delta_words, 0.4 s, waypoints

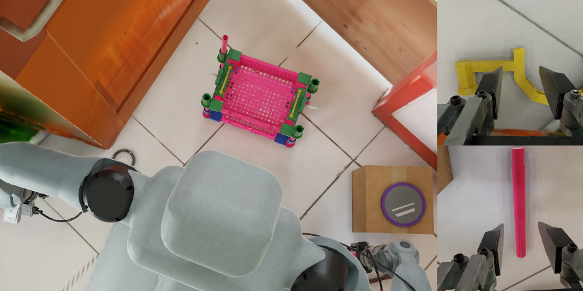R 405 1742 -78, -25 97 -3, 11 0 -99, 37. L -550 1713 133, 1 100 8, -99 0 17, 37. Camera 1792, 0 99 16, 100 0 0

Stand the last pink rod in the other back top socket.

R left 7 down 35 near 1 tipaway 0 close 1 L tipaway 0 open 1
